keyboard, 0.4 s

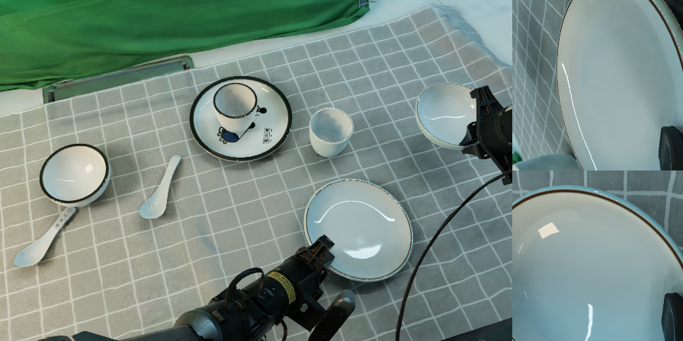R 340 665 412, -10 94 32, 28 34 -90, 5. L 104 734 246, 57 61 55, -44 79 -42, 7. Camera 766, 0 88 48, 100 0 0

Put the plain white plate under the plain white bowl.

R> x5 L> x7
